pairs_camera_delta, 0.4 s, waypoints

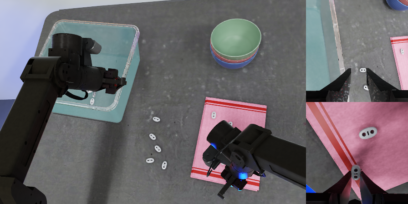R 226 197 792, 15 46 87, 67 -70 26, 11. L -92 -51 793, 57 3 82, 81 13 -57, 19. Camera 844, -15 -47 -87

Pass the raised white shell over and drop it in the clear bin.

R: position x=-28 y=-71 z=-12 rotation rx=+19.9 ry=-22.8 rz=-14.2 grip=-11 | L: position x=+118 y=+63 z=-32 rotation rx=-2.7 ry=+14.7 rz=+0.8 grip=-1
